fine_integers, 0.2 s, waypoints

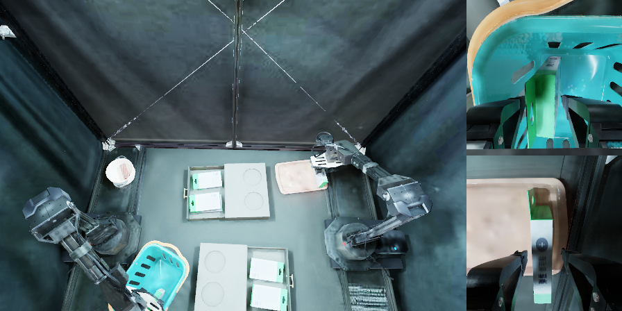R 294 -383 58, -1 0 -100, 13 -99 0, 39. L -218 262 92, -4 -7 -100, 47 88 -8, 38. Camera -176 11 1138, 45 -1 -90, 2 -100 1
29363,-38285,5774,-31335,-1982,148,3892,-21794,26184,9211,-7523,-30241,1168,3764

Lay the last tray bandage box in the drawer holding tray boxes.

28988,-38289,5594,-31354,-1988,249,2851,-21320,26574,8797,-7536,-30323,989,2725
